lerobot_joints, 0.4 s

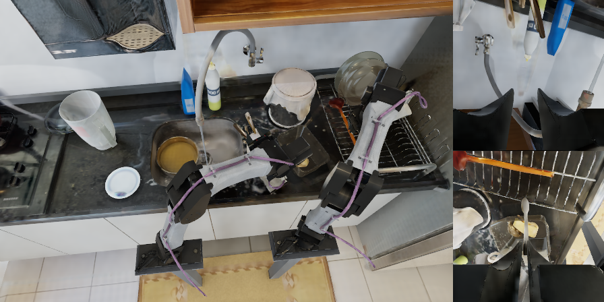R joints -34 90 97 -72 5 46, 285 -410 257, 31 -32 -90, -95 -20 -25, 7. L joints -67 111 96 -57 -58 97, 313 -85 245, 84 19 -50, -32 92 -20, 33. Camera -196 34 983, 52 -3 -85, -9 -100 -2
{"right_j1.pos": -34.1, "right_j2.pos": 89.6, "right_j3.pos": 97.4, "right_j4.pos": -72.1, "right_j5.pos": 5.2, "right_j6.pos": 46.0, "right_grip.pos": 8, "left_j1.pos": -66.7, "left_j2.pos": 111.2, "left_j3.pos": 95.9, "left_j4.pos": -56.6, "left_j5.pos": -58.0, "left_j6.pos": 97.5, "left_grip.pos": 38}

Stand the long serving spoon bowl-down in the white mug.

{"right_j1.pos": -25.8, "right_j2.pos": 94.2, "right_j3.pos": 101.1, "right_j4.pos": -80.4, "right_j5.pos": -0.9, "right_j6.pos": 54.6, "right_grip.pos": 0, "left_j1.pos": -61.1, "left_j2.pos": 97.4, "left_j3.pos": 101.3, "left_j4.pos": -54.8, "left_j5.pos": -57.1, "left_j6.pos": 106.2, "left_grip.pos": 37}
